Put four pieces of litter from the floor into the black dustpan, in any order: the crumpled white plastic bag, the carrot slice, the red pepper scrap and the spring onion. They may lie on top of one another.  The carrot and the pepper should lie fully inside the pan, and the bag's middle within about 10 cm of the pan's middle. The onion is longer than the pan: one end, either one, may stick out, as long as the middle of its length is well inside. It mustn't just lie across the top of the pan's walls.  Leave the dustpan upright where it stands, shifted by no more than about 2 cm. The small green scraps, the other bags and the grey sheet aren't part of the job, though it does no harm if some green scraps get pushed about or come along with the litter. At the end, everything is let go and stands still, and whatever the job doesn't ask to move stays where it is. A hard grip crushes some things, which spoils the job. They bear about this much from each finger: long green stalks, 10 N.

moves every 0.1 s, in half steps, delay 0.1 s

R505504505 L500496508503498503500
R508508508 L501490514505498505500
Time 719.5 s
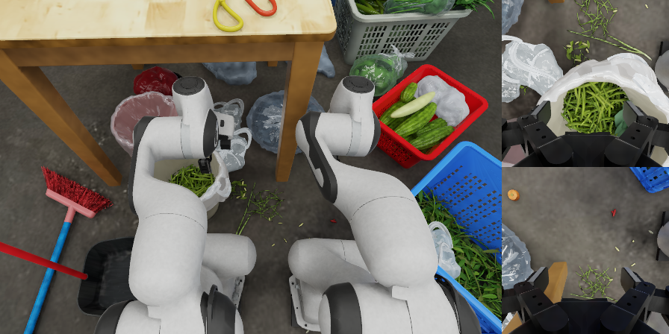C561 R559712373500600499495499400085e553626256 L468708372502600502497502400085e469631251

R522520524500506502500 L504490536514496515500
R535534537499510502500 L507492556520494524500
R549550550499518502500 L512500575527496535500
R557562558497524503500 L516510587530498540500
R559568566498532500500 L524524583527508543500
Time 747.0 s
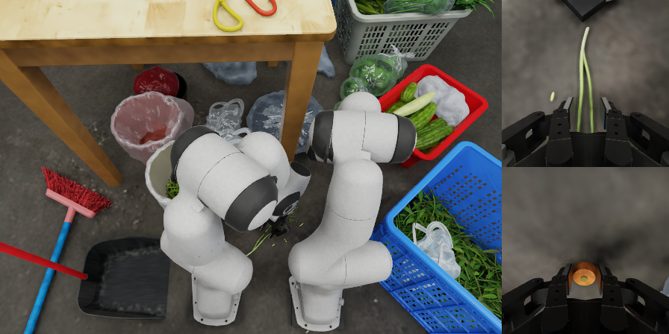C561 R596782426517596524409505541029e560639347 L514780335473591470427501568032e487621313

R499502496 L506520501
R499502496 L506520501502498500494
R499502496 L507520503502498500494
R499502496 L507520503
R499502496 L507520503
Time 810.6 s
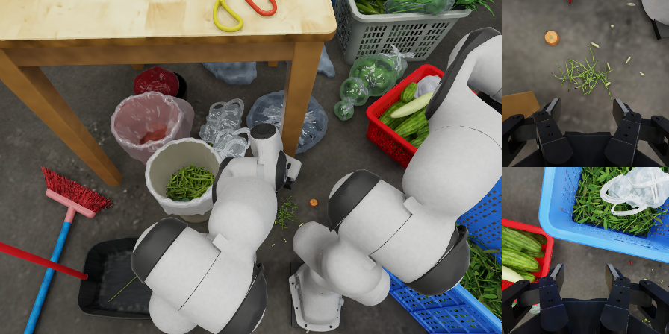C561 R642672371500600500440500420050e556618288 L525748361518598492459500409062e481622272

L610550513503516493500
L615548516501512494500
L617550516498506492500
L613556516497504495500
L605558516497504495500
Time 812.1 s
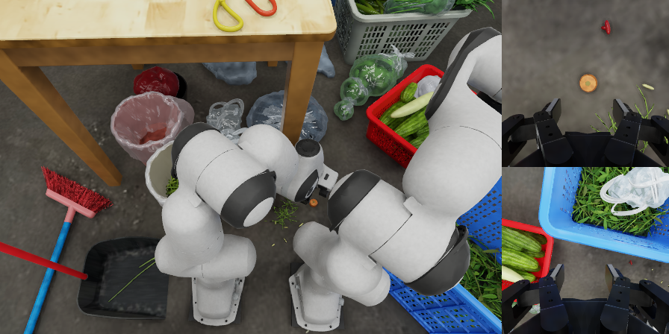C561 R642672371500600500440500420050e556618288 L556765368519598501451511413062e487622316

L523534494491500498500
L523532494493500497500
L521528495493500497500
L517522494493500497500
L513518495494502499500
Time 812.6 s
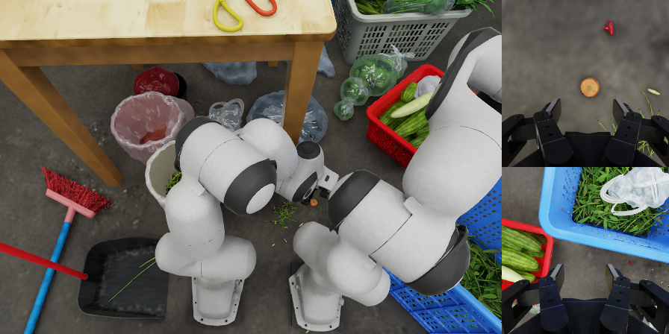C561 R642672371500600500440500420050e556618288 L558769368520598501452511413062e487623321

L512514497494502499500
L512514497494502499500
L511514495494500499500
L509512496494500499500
L505510497
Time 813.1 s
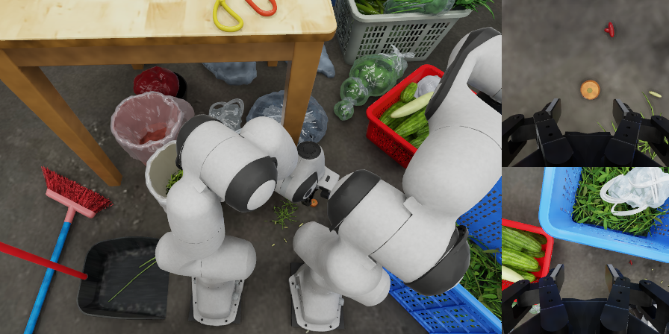C561 R642672371500600500440500420050e556618288 L559770368520598500452510413062e488624323

L503506497
hold
hold
L496496501
L496496501
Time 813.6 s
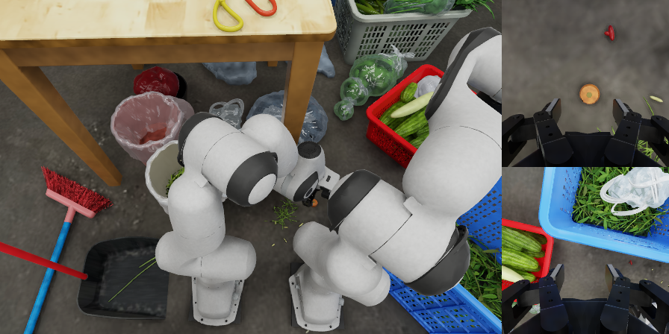C561 R642672371500600500440500420050e556618288 L560771367521598498452508413062e488625326

L496496501
L496496501
L496496501
L496496501
L496496501
L496496501
L496496501
L496498501
hold
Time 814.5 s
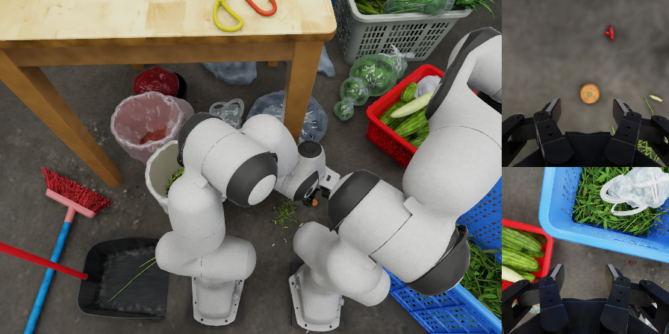C561 R642672371500600500440500420050e556618288 L560771368520598498452508413062e488625325

hold
L498502499
L498502499
L498502499
L499508496
L501516494
L504532493
L512542491500500502500
L518546490
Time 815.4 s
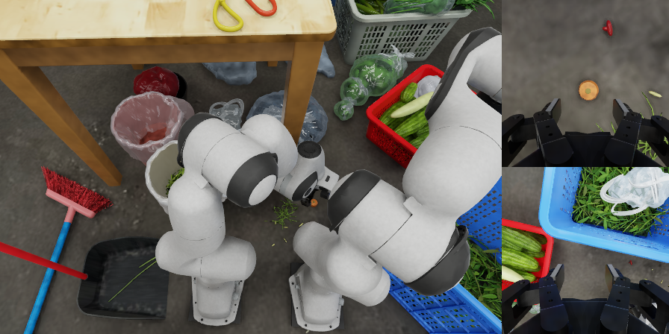C561 R642672371500600500440500420050e556618288 L558771368519598498451508413062e488625325

L524548490
L527544494499496496500
L526538498499496496500
L527534502499496494500
L528532504499496494500
